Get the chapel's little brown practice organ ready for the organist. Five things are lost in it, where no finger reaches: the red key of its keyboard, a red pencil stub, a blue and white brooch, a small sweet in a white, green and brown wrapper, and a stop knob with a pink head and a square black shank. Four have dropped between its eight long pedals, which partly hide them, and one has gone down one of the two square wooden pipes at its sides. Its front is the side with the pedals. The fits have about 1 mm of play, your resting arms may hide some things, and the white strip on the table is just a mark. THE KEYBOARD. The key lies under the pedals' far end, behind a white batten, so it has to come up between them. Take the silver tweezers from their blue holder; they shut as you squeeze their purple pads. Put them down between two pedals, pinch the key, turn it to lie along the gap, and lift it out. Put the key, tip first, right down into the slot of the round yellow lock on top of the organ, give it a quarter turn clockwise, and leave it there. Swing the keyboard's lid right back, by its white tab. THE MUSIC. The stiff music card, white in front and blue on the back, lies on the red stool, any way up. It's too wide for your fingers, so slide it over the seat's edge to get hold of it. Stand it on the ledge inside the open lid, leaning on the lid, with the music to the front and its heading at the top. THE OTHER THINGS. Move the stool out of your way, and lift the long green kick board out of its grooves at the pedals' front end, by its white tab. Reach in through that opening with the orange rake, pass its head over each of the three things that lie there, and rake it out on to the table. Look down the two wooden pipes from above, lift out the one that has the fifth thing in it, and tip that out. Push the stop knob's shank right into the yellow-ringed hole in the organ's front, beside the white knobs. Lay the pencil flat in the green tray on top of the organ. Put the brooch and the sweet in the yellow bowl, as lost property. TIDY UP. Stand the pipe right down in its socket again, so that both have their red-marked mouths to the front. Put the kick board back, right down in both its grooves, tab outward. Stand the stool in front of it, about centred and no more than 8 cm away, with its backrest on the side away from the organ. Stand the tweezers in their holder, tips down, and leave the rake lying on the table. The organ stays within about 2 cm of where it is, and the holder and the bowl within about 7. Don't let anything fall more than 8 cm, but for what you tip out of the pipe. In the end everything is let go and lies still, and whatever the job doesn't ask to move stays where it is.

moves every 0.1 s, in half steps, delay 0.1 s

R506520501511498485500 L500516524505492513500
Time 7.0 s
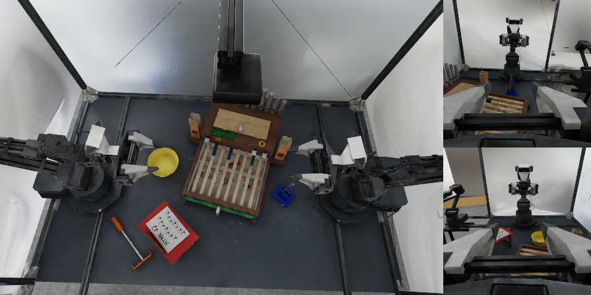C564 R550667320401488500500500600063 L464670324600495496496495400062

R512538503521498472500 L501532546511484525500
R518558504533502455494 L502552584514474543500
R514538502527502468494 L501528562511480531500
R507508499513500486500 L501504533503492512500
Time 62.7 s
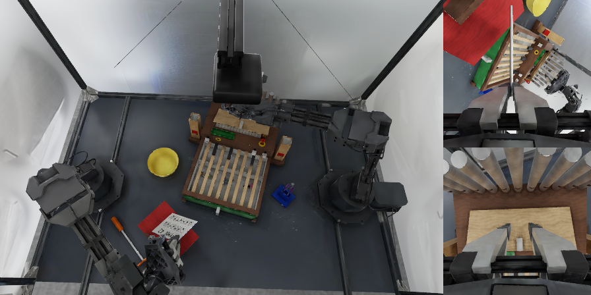C564 R527705386513588546596501472026 L476700277522560577467430563003

R480454432507498499500 L501484529468478488498
R479490428512500497500 L502486531469476491498
R480520430516500494500 L502488529469476491498
R492558459516500494500 L501492529472476490498
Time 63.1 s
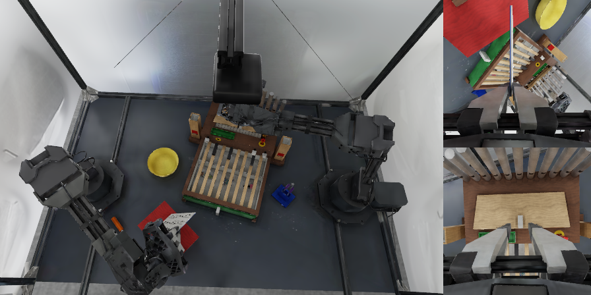C564 R523698375513585551596502472026 L476696283517572567453446570003

R501586483515500491500 L502496529472474490498
R507596499514500489500 L502496531474474491498
R507592503511500490500 L502496531473472492498
R505566498507498490500 L500496544465460489498
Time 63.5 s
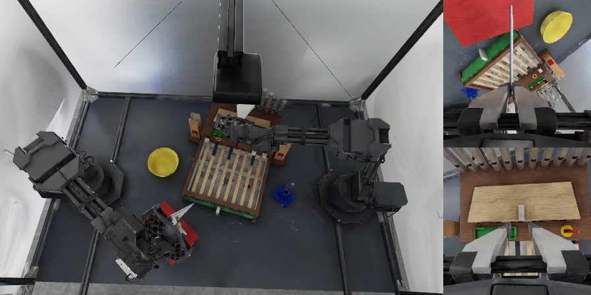C564 R522708372514580559596504472026 L476693289512582556438462569003

R507544499501500492500 L501496557458448486498
R515528522506502492500 L503500567454438484498
R522522545513502490500 L505504568454434484498
R531518568516502488500 L504510565457434488498
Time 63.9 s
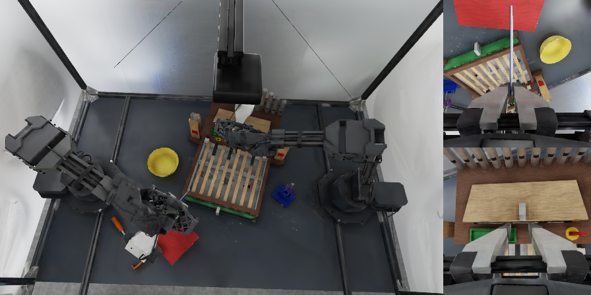C564 R522712373514577562596504474026 L475691300506593537415485551003

R536514583516502488500 L504510561459434489498
R536502583511504490500 L504512561459432489498
R533494578505502489500 L507512560461432489498
R530490572501502492500 L508514560461430489498
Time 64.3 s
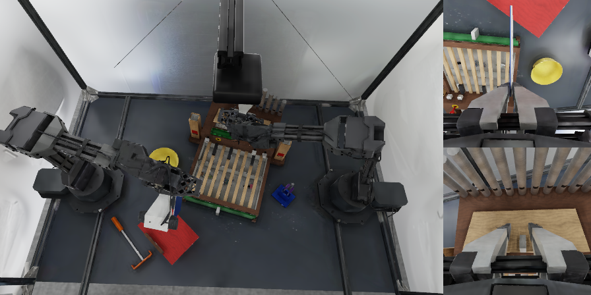C564 R526710385517571569596503473026 L475691313504599515401502514003

R523488567 L509516559463428490498
R519492561 L509516559463428490498
R518498558 L510516557463428490498
R512500538 L512516558462428492498
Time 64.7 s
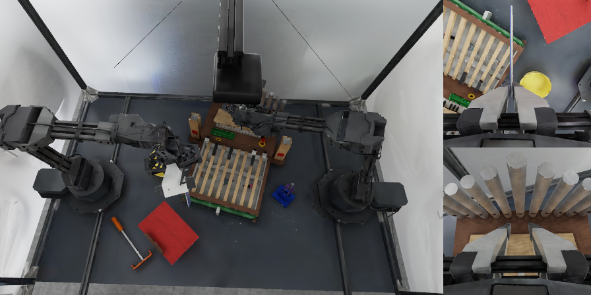C564 R530708396518570569596501473026 L475691325509600496405507469003

R509506519 L514516558462428492498
R505510509 L514516558462426492498
R503510503 L513514560462426492498
R503508503 L514514558462428492498
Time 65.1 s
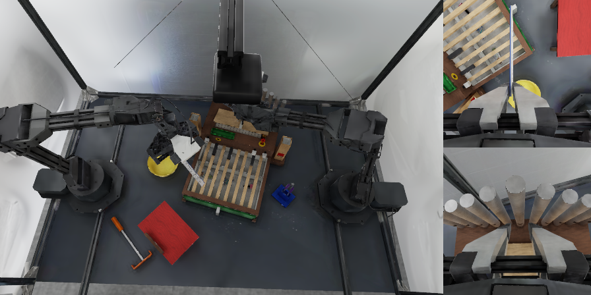C564 R531707399518570569596502473026 L475693336520596482429502430003

R504508506 L514514563462426492498
R503510503 L514514552466436492498
R503508503 L515514546470446493498
R501508503 L515510526480468496498
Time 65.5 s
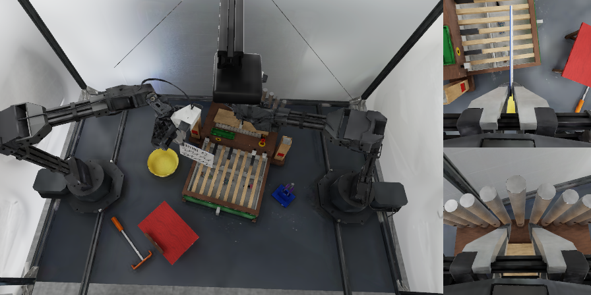C564 R531707399518570569596501473026 L475694347534591475463489408003

R502506501 L513510510490484498498
L513510499494494499498
L512508497
L512508497
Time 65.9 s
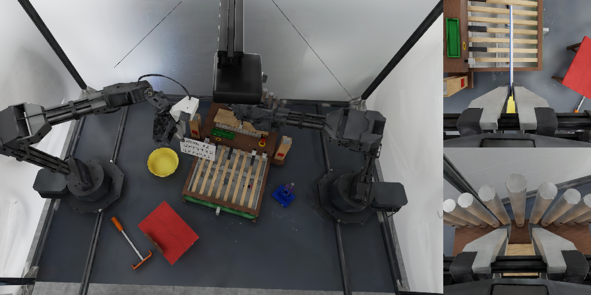C564 R531708400519570569596501473026 L475694349538589475472485405003

L514508497
L512508499
L509508500
L506504501
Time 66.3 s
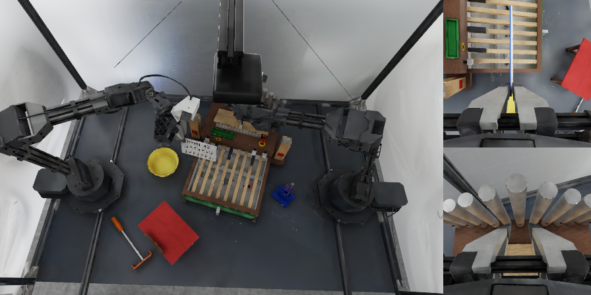C564 R531708400519570569596501473026 L476694349538588474473483405003

L504500500
hold
hold
L503496499
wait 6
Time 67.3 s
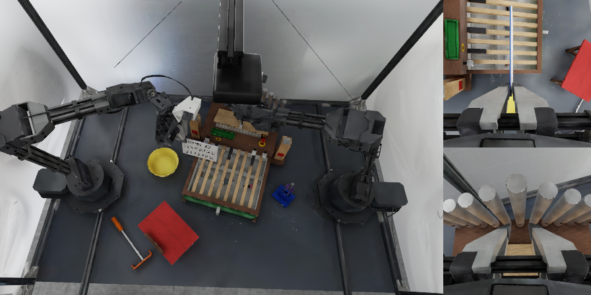C564 R531708400519570569596501473026 L476695349538588473473483405003

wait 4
R493502475493500501500
R487508451486500503500
R479508429482500505500
R472502420482498507500
R475498428484498506500
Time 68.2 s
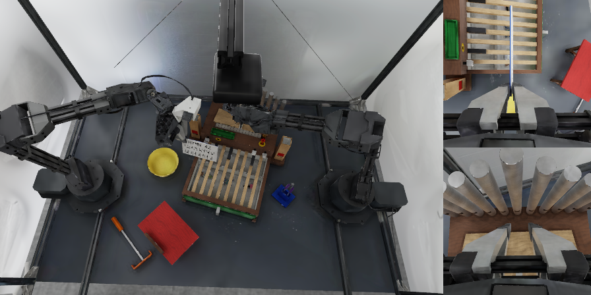C564 R530711393520575563596499471026 L476695349538588473473483405003

R477494442488498508506
R481494453490498509506
R483490460492498508500
R485490465494500508500
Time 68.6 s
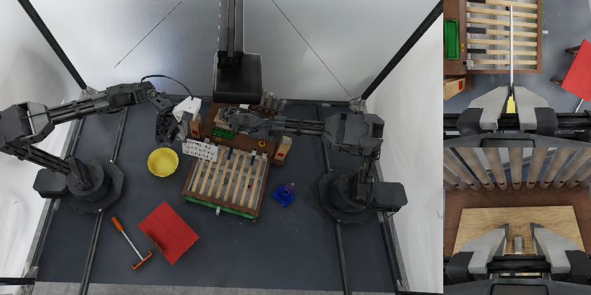C564 R527713384518580557596498472031 L476695349538588473473483405003

R489488475497500507500
R490490483499500506500
R491496485
R492500483
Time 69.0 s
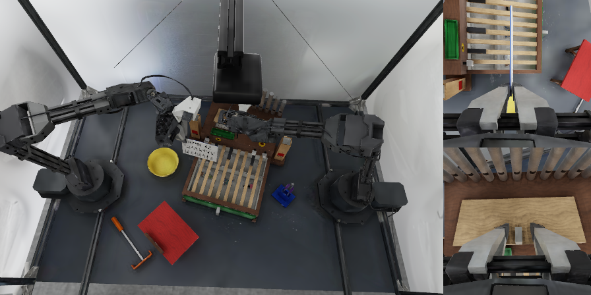C564 R526714381517582555596498472031 L476695349538588473473483405003

R492504483
R493508486
R494508484
R496506489
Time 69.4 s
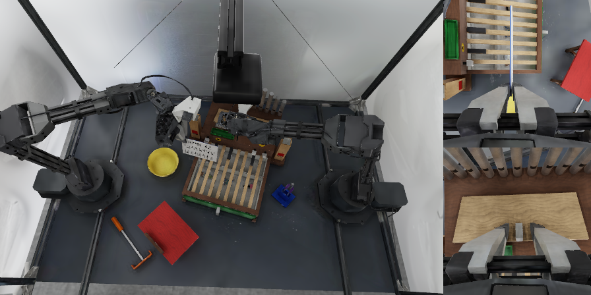C564 R525715379516582555596500472031 L476695349538588473473483405003

R495502491
R495500491
R495500491
R497500492
R496500494
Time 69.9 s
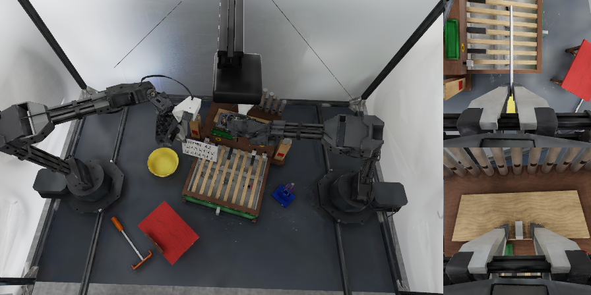C564 R525715379516582555596500472031 L476695349538588473473483405003

hold
hold
hold
R500500500498500499469
R500498500497500501469
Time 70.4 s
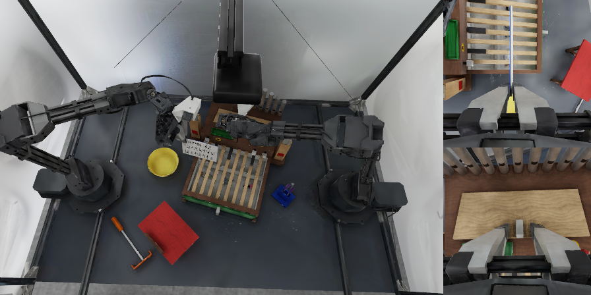C564 R525715378516582555596500472025 L476695349538588473473483405003

R501486507492500503483
R504472517488500503492
R506462527482500505492
R508454536482500507492
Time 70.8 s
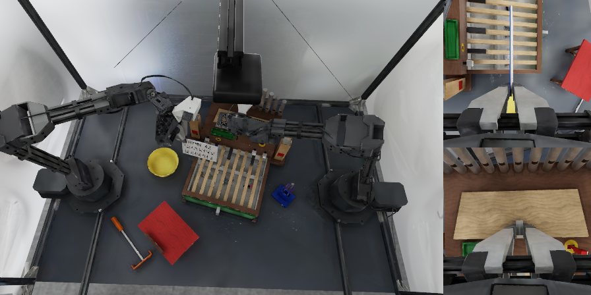C564 R525715379515585551596499473010 L476695349538588473473483405003

R511452544483502508492
R514448552487502510491
R513454549494502508491
R512458547503504508491
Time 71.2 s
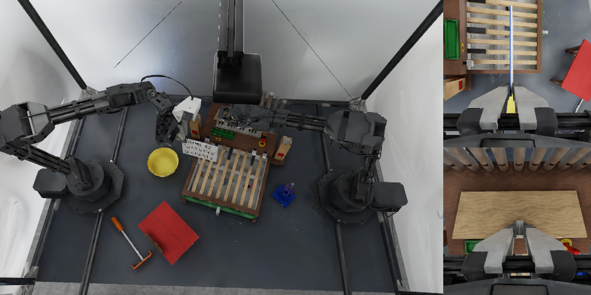C564 R525712380514591539597497475010 L476695349538588473473483405003

R511462544507504505517
R509462543508504506517
R509466539506506507513
R503474519504502506500
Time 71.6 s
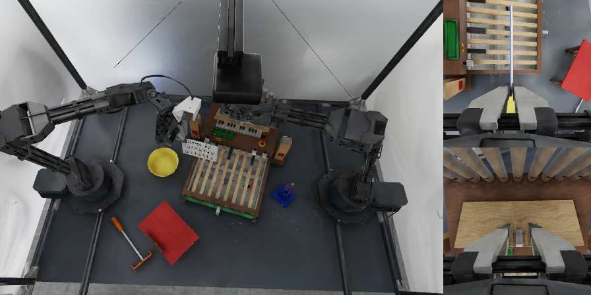C564 R527710385514591540596497473025 L476695349538588473473483405003

R496480505
R496488500
R498494499
R497476488
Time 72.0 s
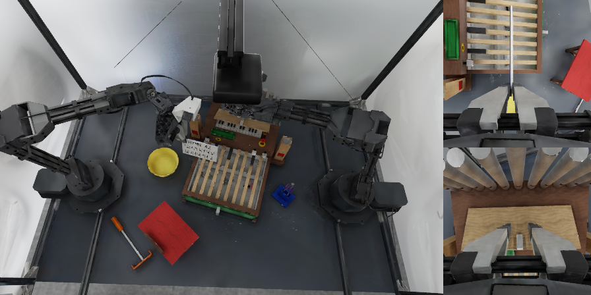C564 R527707386512590541596500472025 L476695349538588473473483405003

R494456478
R486448457503500499500
R481450439
R477472422508498497500
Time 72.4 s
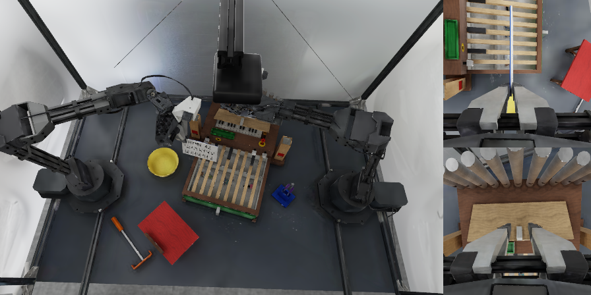C564 R526700383512590542596500472025 L476695349538588473473483405003

R474492414512500497500
R480526432515500496500
R490552454516498494500
R501576483515500491500
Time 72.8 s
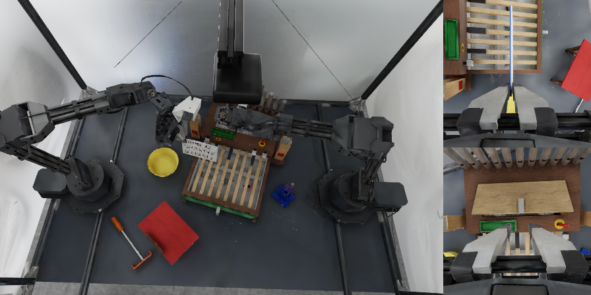C564 R522698370512586549596502473025 L476695349538588473473483405003

R504590495515500491500
R505592498511500490500
R506586496511498490500
R506560496507498490500
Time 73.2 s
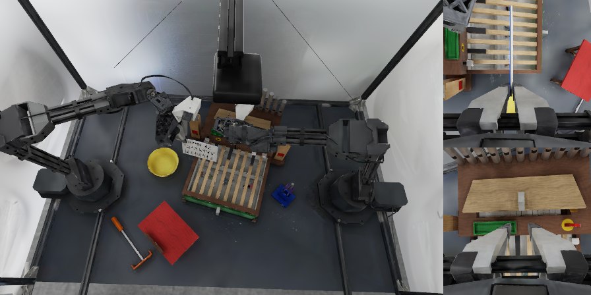C564 R521709369513582556596503472025 L476695349538588473473483405003

R506540496502498490500
R515528520507500490500
R521524542513500490500
R528522567518502488500
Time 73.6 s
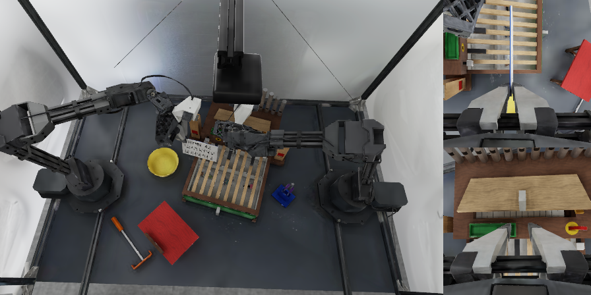C564 R521712371514579560597503474025 L476695349538588473473483405003

R534516582520504489500
R535502585514504489500
R539492591508504491500
R546488605506508492500
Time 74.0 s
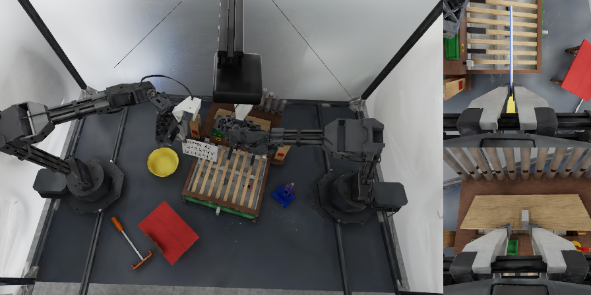C564 R522711377514574566597502477026 L476695349538588473473483405003

R551484623505512493500
R553496633505514493500
R556512636505514493500
R550534609502516495500
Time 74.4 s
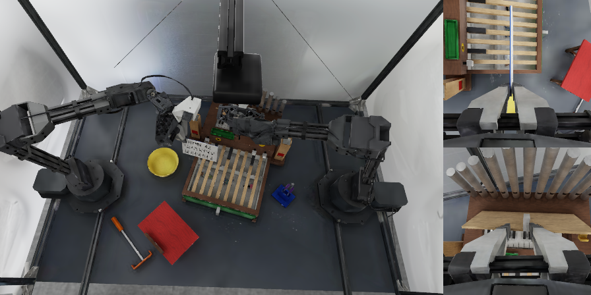C564 R525702387512571569598503479028 L476695349538588473473483405003

R537556564494514493500
R520564513490508489500
R511560490489504491500
R509558484490502489500
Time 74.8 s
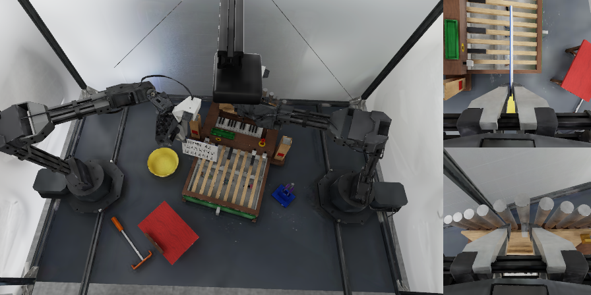C564 R529700400515568572596506474026 L476695349538588473473483405003

R507558484489502491500
R507558484489502491500
R507558484489502491500
R507558484489502491500
R508558482489502491500
R507558484489504491500
R508558482489502491500
R510558482487502490500
R508558482487502490500
R500500500500500500500
hold
R501506498
R501506498
R498502479495502496500
R496498459493502495500
R493518442491502492500
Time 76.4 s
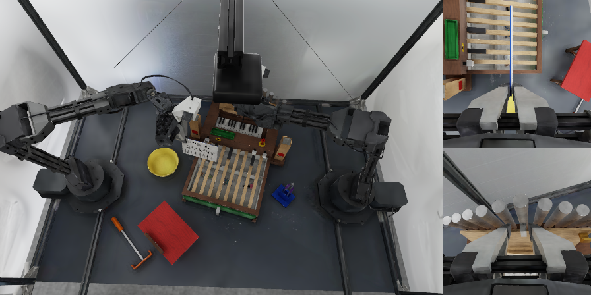C564 R530701400516569571596505473026 L476695349538588473473483405003

R491534437491500492500
R494554458494500493500
R500566480496500494500
R503566493496500494500
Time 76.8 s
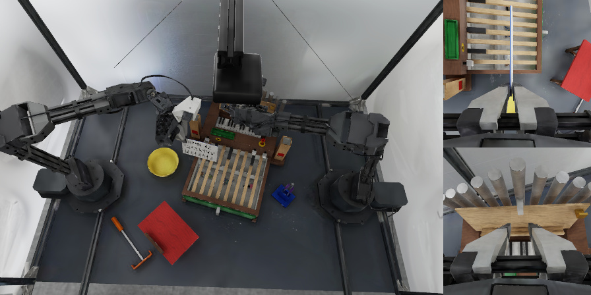C564 R528704391518571568596502472026 L476695349538588473473483405003

R503544497498500495500
R505528498
R509520510501500494500
R513518521501500494500
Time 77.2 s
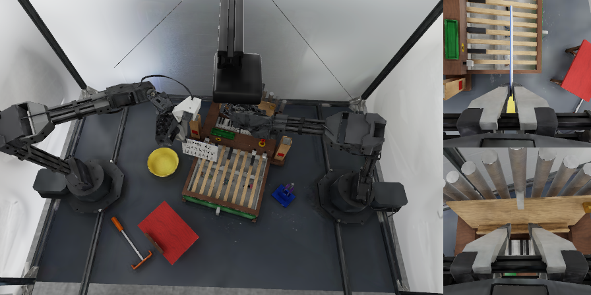C564 R528708391518572567596502472026 L476695349538588473473483405003

R514516523499500493500
R514516523499500493500
R513514521
R509514519
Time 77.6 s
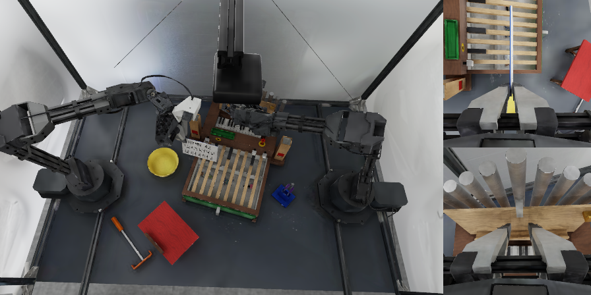C564 R529708394518572567596501472026 L476695349538588473473483405003

R507512518
R507512518
R506510520
R504512515
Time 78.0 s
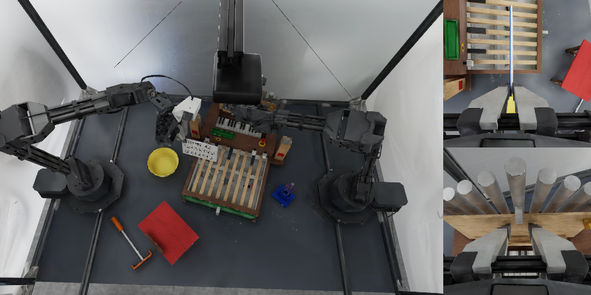C564 R530708397518572567596501473026 L476695349538588473473483405003

R502512510
R501512507
R502512505
R502510505
R502510505
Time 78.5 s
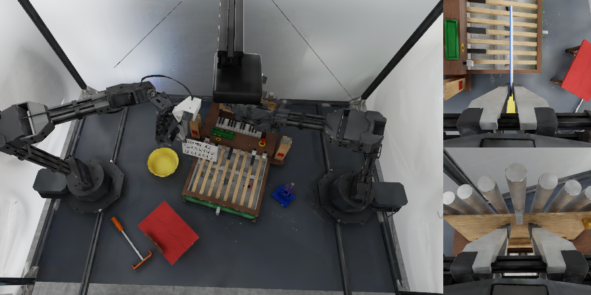C564 R530708397518572567596501473026 L476695349538588473473483405003

R502510505
R503508503
R503506503
R503506503
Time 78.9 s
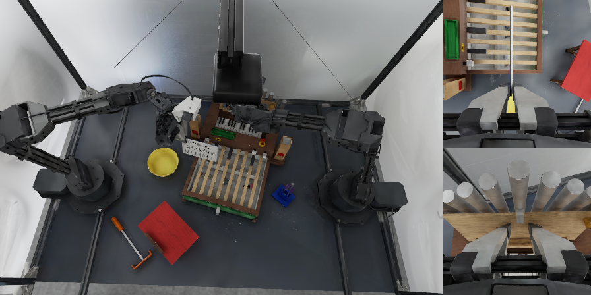C564 R530709397519572567596500473026 L476695349538588473473483405003

R503504503
R505504504
R505504504
R505504504
R505502504
R505504504
R503504503
R505504504
R503504503
R505504504
R505504504
R503504503
R505502504
R503504503
R497488477
R492474453
R517464422492478499500 L519500521503500499498
R541456402483454499500 L535498546507500499498
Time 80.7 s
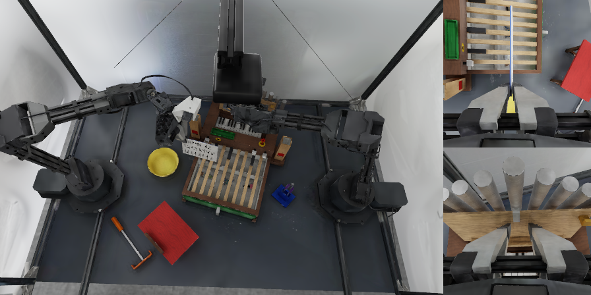C564 R531709395521572566596497473026 L477695349538588473473483405003

R565456396478438499500 L556494572510500498498
R584466399475432498500 L566492594512498497498
R590484400474430495500 L572492606513498495498
R594496401473432497500 L573490606515498496498
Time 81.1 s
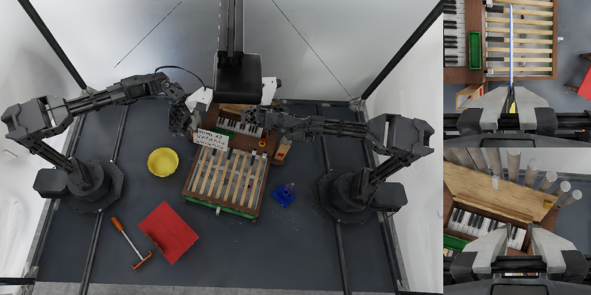C564 R543702380500580560599492511026 L487694361539589478473488405003

R595516404473434497500 L572488606515498496498
R594526406471434496500 L572488604513500495498
R588536408471434496500 L573486606513500495498
R588544408469436495500 L572486606516498494498
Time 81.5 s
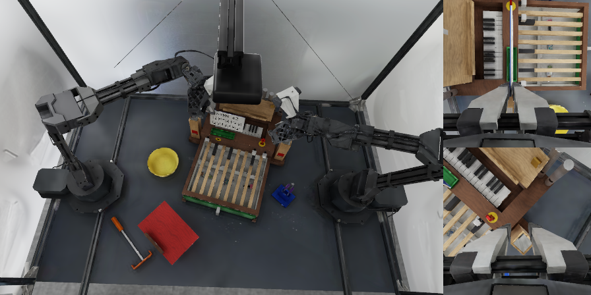C564 R560703365481588543584492553026 L500694378541590484472496404003

R564548428476454496500 L560492596511498496498
R543550447481472498500 L549500587503498497498
R518538464487486499500 L529512569493500501498
R503522477491494500500 L515518555487500501498
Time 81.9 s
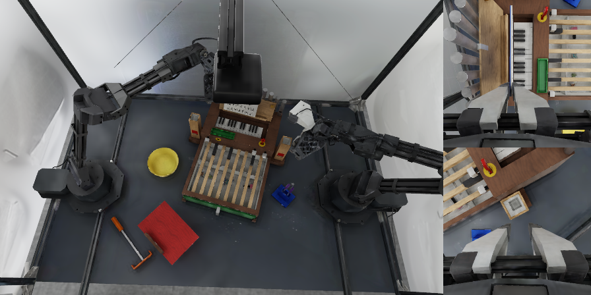C564 R571709356474592528567497574026 L511696393541590487473499404003

R496514483493496501500 L503508534489500500498
R497512488 L498496519
R496510489 L499484506
R497510488 L498480504
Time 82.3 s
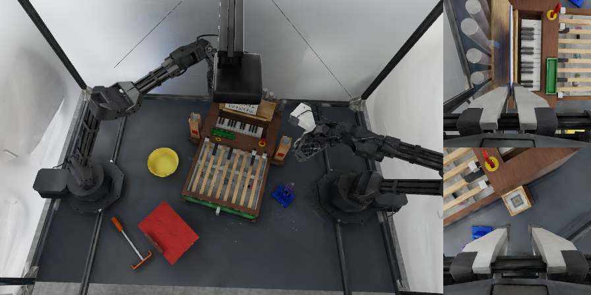C564 R572710355473593526566498576026 L513700398540590482473492404003

R498508490 L498480504
R497506492 L497486503
R498504495 L496488505
R497502497 L497488503
